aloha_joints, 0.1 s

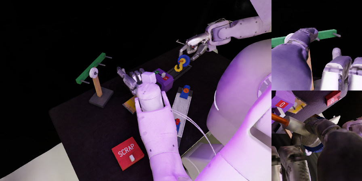R joints 88 -66 -11 106 -79 5 8, 410 -97 194, -17 62 -77, -97 -24 1, 14, tips -52 -84 193, -48 -103 193, -28 -77 100, -9 -79 93, 10 -87 83. L joints 7 -47 70 116 58 -20 16, 500 245 257, 90 -4 43, 31 -61 -72, 40, tips -53 71 198, -51 120 198, -23 75 103, -3 77 97, 16 85 87. Camera 59 525 703, 52 -42 -75, -63 -78 -1
[0.127, -0.828, 1.217, 2.025, 1.016, -0.352, 0.274, 0.42, -0.053, 0.071, 0.198, -0.051, 0.120, 0.198, -0.023, 0.075, 0.103, -0.003, 0.077, 0.097, 0.016, 0.085, 0.087, 1.528, -1.144, -0.192, 1.841, -1.387, 0.093, 0.134, 0.15, -0.052, -0.084, 0.193, -0.048, -0.103, 0.193, -0.028, -0.077, 0.100, -0.009, -0.079, 0.093, 0.010, -0.087, 0.083]

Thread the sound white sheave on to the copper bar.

[0.139, -0.772, 1.287, 1.984, 1.221, -0.354, 0.277, 0.45, -0.053, 0.072, 0.198, -0.051, 0.120, 0.198, -0.023, 0.075, 0.103, -0.003, 0.077, 0.097, 0.016, 0.085, 0.087, 1.528, -1.144, -0.192, 1.841, -1.387, 0.093, 0.134, 0.00, -0.052, -0.084, 0.193, -0.047, -0.103, 0.193, -0.028, -0.077, 0.100, -0.009, -0.079, 0.093, 0.010, -0.087, 0.083]
